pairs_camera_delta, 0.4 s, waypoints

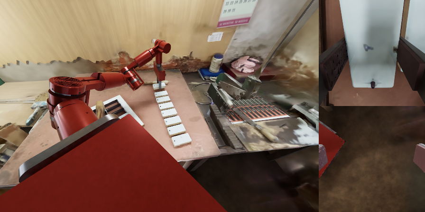R 505 377 221, 12 52 84, 99 3 -16, 94. L -2 -170 846, 1 67 74, 26 71 -65, 48. Base. Head 46 47. Camera 559, 1 -68 -74

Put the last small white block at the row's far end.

R: position x=+0 y=+0 z=+0 rotation rx=+0.0 ry=+0.0 rz=+0.0 | L: position x=-4 y=+23 z=+25 rotation rx=-0.3 ry=-0.6 rz=+0.1 grip=+17 | base forward=+0 left=+0 turn_left=-0.1
